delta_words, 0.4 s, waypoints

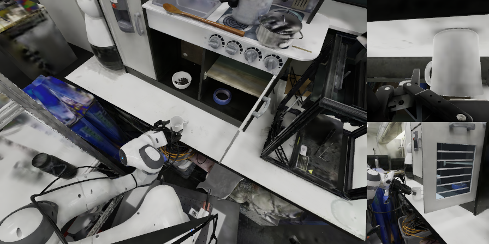R -44 798 454, 58 46 68, -77 1 64, 87. Camera 857, 0 86 51, 100 0 0

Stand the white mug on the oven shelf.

R right 5 down 9 away 15 ccw 1 open 1
